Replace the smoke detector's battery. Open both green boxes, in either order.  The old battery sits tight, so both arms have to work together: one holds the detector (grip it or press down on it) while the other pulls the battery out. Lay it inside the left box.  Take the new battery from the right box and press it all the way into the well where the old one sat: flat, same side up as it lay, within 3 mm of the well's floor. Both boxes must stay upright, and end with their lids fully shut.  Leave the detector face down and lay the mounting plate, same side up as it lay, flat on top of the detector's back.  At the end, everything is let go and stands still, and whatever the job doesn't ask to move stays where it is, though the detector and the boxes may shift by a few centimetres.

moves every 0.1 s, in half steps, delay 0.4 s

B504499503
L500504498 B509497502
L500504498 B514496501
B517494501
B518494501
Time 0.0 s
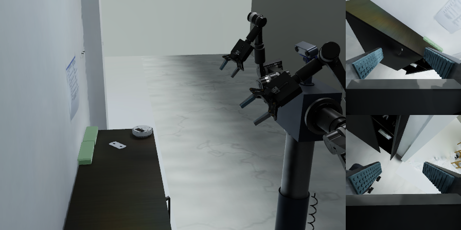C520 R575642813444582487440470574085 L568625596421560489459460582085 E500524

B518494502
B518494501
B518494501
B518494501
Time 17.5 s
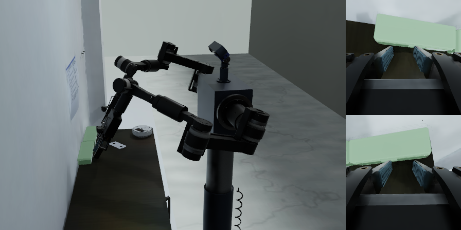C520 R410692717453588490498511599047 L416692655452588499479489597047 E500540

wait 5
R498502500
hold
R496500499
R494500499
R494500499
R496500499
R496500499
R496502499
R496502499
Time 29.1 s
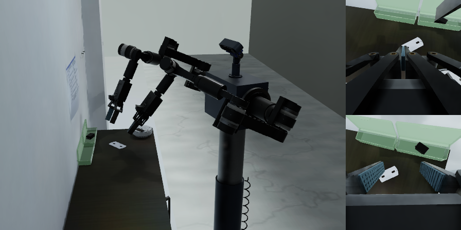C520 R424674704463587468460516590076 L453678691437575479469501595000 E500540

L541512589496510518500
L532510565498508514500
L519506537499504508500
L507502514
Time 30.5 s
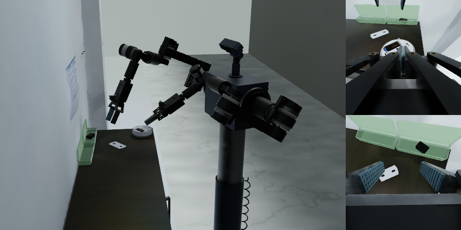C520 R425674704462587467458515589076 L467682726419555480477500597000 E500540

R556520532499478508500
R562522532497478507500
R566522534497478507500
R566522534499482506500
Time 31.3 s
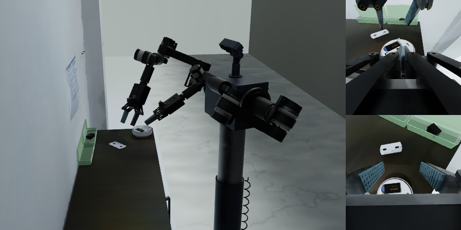C520 R448682715465582455432511573076 L467682726419555480476500597000 E500540

hold
hold
hold
hold
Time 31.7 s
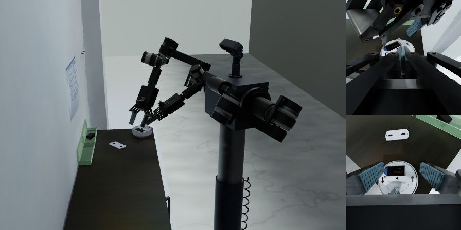C520 R455684718467581452427511568076 L467682726419555480476500597000 E500540

hold
hold
L500502500
L500504500
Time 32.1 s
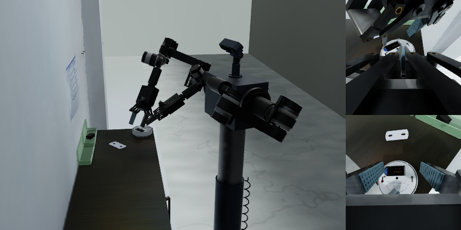C520 R455684718467581452427511568076 L467682726419555480476500597000 E500540

L500506500
L500506500
L500506500
L500506500
L500506500
L500504500
L502504501
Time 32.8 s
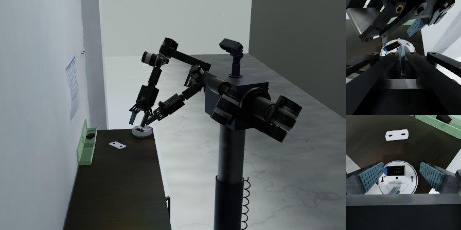C520 R455684718467581452427511568076 L467683726419554480476500597000 E500540

L502506501
L500506500
L500506500
L500506500
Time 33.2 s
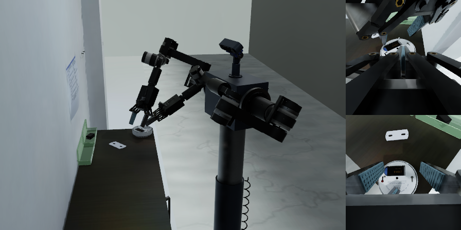C520 R455684718467581452428511568076 L467683726419554480476500597000 E500540

L500506500
L500506500
L500506500
L500500500
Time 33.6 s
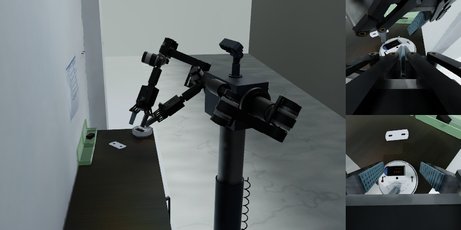C520 R455684718467581452428511568076 L467684726418554480476500597000 E500540

L500500500
hold
hold
L500504500
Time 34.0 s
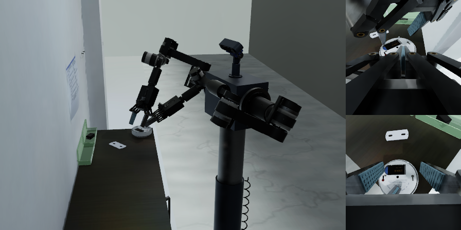C520 R455684718467581452428511568076 L466684726418554480476500597000 E500540

L502506501
L502504501
hold
L502504501
L502504501
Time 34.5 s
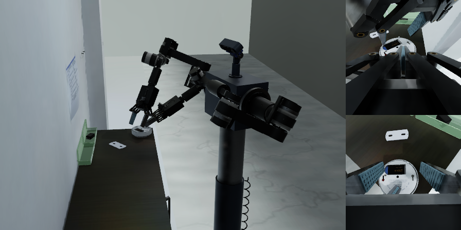C520 R455684718467581452428511568076 L466684726418553480476500597000 E500540

hold
L502504501
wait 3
R495508498
R490514498503502499500
R492510499
R496512498
R500516500
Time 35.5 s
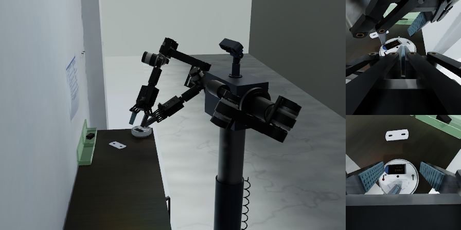C520 R455685718467581452428511568076 L466684726418553480476500597000 E500540

R500516500
R500508500
R500508500
R500510500
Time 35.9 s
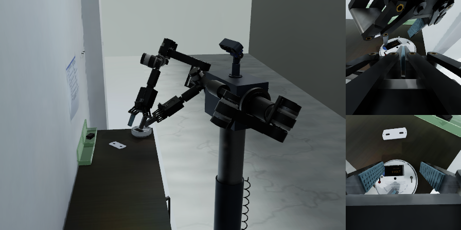C520 R453687718466582453428510569076 L466684726418553480476500597000 E500540

R500510500
R501504503500500500494
R500498504500500500493
R500498504502500501495 L502504501
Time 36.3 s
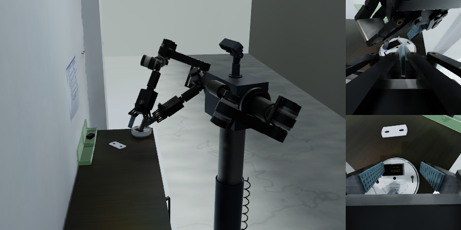C520 R453689717466581453428510569077 L466684725418553480476500597000 E500540

R501498507502498501493 L502504501
R500498504502498501493 L504502502
R501500503502500501493 L504502502
R499492502 L502504501
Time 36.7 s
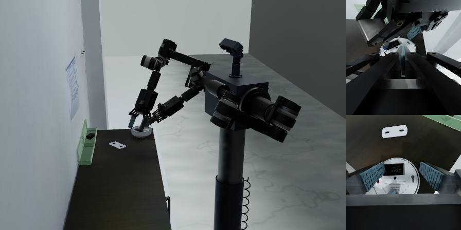C520 R454689717466581452429512569074 L466684725418553479476501597000 E500540

R498484504 L502504501
R499490502500500500511 L502504501
R499502497500500500512
R499504497500500500510
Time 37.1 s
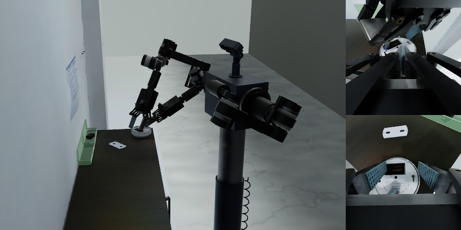C520 R454688718466581453428510569067 L466684725418553480476500597000 E500540

R499504497 L504504502
R499502497 L504502502
hold
R501502498 L502504501
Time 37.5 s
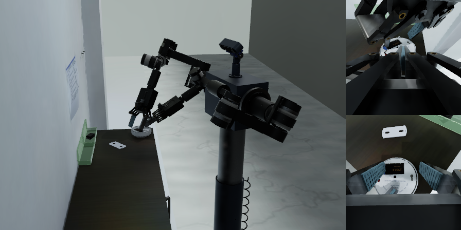C520 R454687718466582453428510569075 L466684725418553480476500597000 E500540

L502504501
hold
hold
hold
